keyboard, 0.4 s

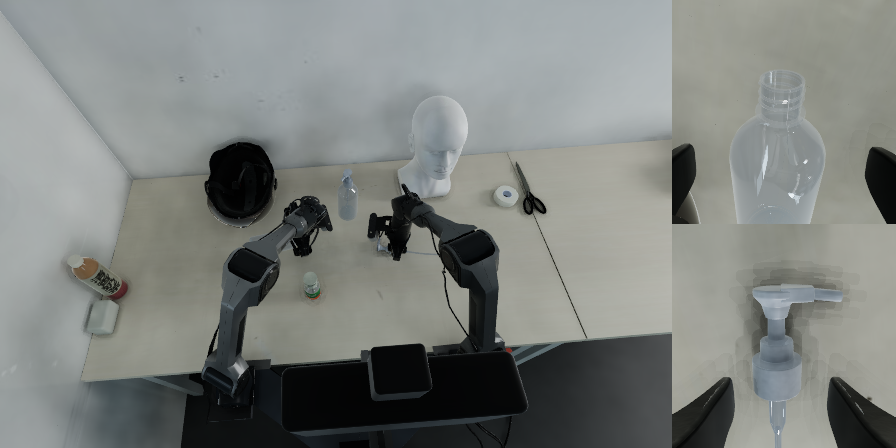R 161 1012 534, 0 100 -1, 19 1 98, 53. L -153 986 558, -33 92 20, 24 29 -93, 98. Camera 1050, -2 85 52, 100 2 0

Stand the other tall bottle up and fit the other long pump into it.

R> f10 x1 L> a6 f12 w3
